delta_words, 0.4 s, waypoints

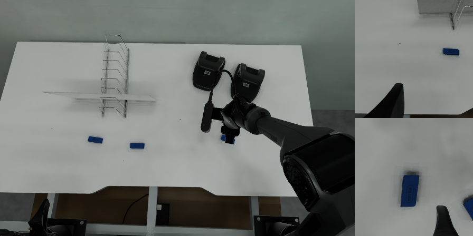R 170 737 227, 10 98 18, 21 -19 96, 41. L -331 527 -20, -3 62 78, 100 6 0, 100. Camera 829, 0 95 31, 100 0 0

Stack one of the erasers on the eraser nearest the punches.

R right 10 down 22 near 38 tipnear 15 cw 9 tipright 13 open 1 L right 0
